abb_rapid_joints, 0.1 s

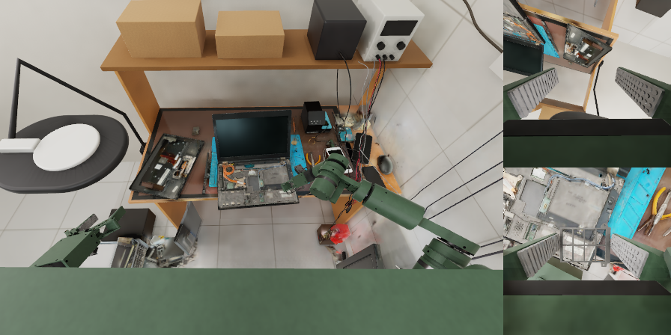R joints 132 -86 26 71 28 -70 -150, 567 -171 77, 33 17 -93, 46 -89 0, 79. L joints -46 -16 156 -140 82 79 49, 374 434 230, 84 -1 -54, -15 96 -25, 85. Torso joints 319. Base. Camera 117 0 866, 56 0 -83, 0 -100 1
T_ROB_R: MoveAbsJ [132.0,-86.0,26.2,71.0,27.9,-70.3,-149.9], vmax, fine, tool0;
T_ROB_R: g_MoveTo 78.8;
T_ROB_L: MoveAbsJ [-45.7,-15.8,155.9,-140.3,82.4,79.1,48.9], vmax, fine, tool0;
T_ROB_L: g_MoveTo 85.2;
Set_torso [319.0];
Set_base [0.0,0.0,0.0];

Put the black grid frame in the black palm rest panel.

T_ROB_R: g_MoveTo 75.2;
Set_base [0.4,1.5,0.1];
